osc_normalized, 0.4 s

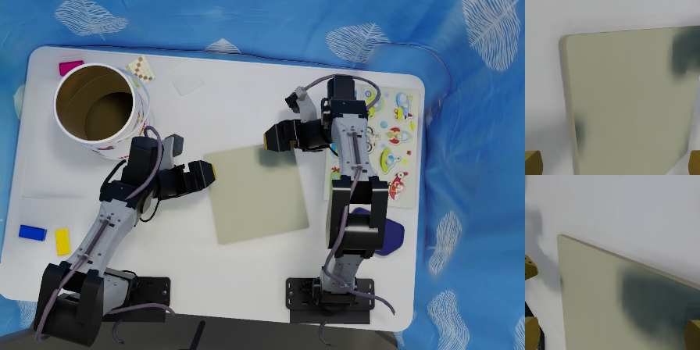R 336 -115 67, -6 74 -67, 15 -66 -74, 76. L 254 65 64, 22 -65 -73, 14 -72 68, 76. Camera 81 -79 1364, 14 0 -99, 1 -100 0

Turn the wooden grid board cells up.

[-0.038, -0.067, -0.118, -0.040, 0.085, -0.063, -0.59, 0.092, -0.033, -0.129, -0.034, 0.098, 0.045, -0.60]
